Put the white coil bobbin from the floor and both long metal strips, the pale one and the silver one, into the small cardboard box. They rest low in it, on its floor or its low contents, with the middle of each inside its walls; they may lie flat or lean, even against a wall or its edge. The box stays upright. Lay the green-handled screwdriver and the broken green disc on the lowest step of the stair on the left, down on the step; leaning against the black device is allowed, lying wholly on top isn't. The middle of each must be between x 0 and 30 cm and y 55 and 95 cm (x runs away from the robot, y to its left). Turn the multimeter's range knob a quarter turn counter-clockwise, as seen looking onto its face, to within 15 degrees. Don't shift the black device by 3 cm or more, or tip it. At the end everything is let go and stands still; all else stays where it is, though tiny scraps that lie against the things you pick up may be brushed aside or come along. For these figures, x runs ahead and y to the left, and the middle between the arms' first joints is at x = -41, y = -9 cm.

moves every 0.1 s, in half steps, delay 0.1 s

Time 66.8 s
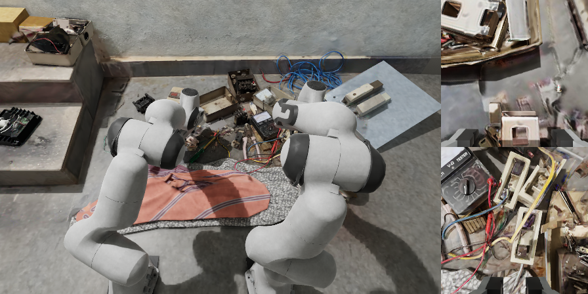C555 R589735430500600500598500480017e565626329 L467774454492599493553511584060e452656362

L515514502492498495500
L514508503494498494500
L511504503495496496500
L509500504495496496500
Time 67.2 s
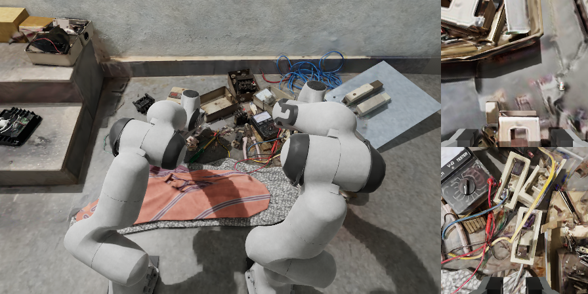C555 R589735430500600500598500480017e565626329 L468777454492599492553512584060e452658363

L509498504495498496500
L509498504495498496500
L508498502495498496500
L505500501
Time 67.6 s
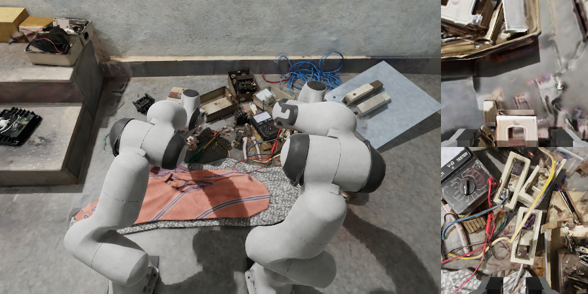C555 R589735430500600500598500480017e565626329 L468777455493599491552511584060e452658363

hold
hold
hold
hold
